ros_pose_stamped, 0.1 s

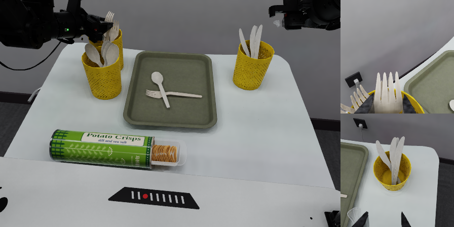R 345 -246 241, 69 12 -72, 17 -99 0, 30. L 487 170 141, 71 -65 -29, -67 -74 0, 25. Camera -166 -13 507, 68 0 -73, 4 -100 3
right_pose: {position: {x: 0.3446, y: -0.2465, z: 0.2413}, orientation: {x: -0.923, y: -0.079, z: -0.376, w: 0.031}}
right_gripper: {position: 0.0299}
left_pose: {position: {x: 0.4872, y: 0.1695, z: 0.1407}, orientation: {x: 0.748, y: -0.290, z: 0.556, w: 0.216}}
left_gripper: {position: 0.0249}

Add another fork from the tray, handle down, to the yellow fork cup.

right_pose: {position: {x: 0.3446, y: -0.2465, z: 0.2413}, orientation: {x: -0.923, y: -0.079, z: -0.375, w: 0.032}}
right_gripper: {position: 0.0314}
left_pose: {position: {x: 0.4872, y: 0.1695, z: 0.1407}, orientation: {x: 0.748, y: -0.290, z: 0.556, w: 0.217}}
left_gripper: {position: 0.0376}
